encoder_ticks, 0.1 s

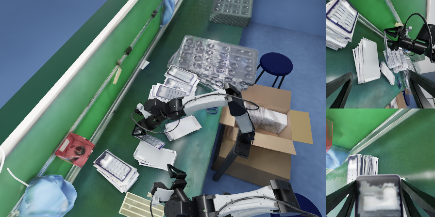R joints 23 118 98 -21 -9 47, 519 41 171, 62 44 -65, -11 -78 -62, 75. L joints 27 63 39 -14 59 -21, 310 205 215, 74 -59 -32, -14 -61 78, 97. Camera 221 440 1075, 22 -52 -83, -92 -39 0
2311,3395,3165,1807,1946,2586,75,2355,2768,2486,1891,2724,1808,97

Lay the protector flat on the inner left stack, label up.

2280,3350,3068,2005,1840,2701,71,2268,2765,2419,2139,2679,1500,98
